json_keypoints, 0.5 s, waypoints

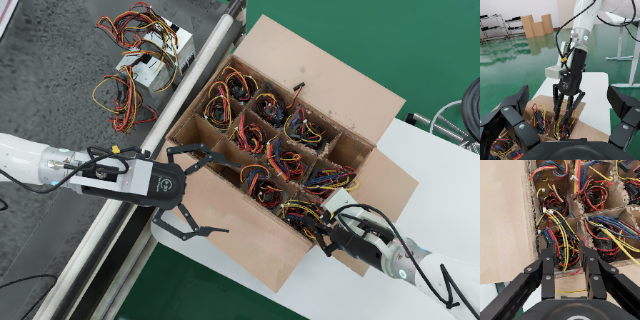R 481 -77 86, 24 58 -78, 92 -38 1, 31. L 403 58 317, 23 -97 -10, -96 -21 -16, 99. Camera 249 -9 1070, 27 11 -96, 38 -92 0
{"right": {"points": [451.8, -146.2, 179.7, 457.5, -67.4, 85.9, 504.5, -86.9, 86.1]}, "left": {"points": [375.2, 174.5, 328.1, 345.6, 45.6, 307.1, 460.2, 71.1, 326.1]}}

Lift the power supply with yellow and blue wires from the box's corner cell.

{"right": {"points": [451.3, -141.7, 168.1, 470.8, -68.0, 74.8, 489.4, -75.5, 74.9]}}
